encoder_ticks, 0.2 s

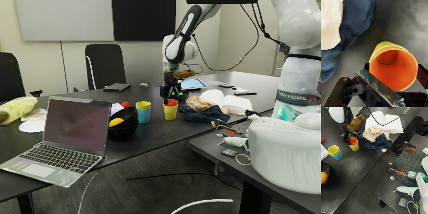R joints 8 32 6 -121 -7 152 5, 552 139 98, 0 0 -100, -23 97 0, 78. Camera -333 775 418, 80 -51 -30, -54 -84 0
2138,2407,2112,669,1969,3783,2108,78

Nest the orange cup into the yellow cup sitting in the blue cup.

2136,2399,2114,665,1970,3776,2106,39
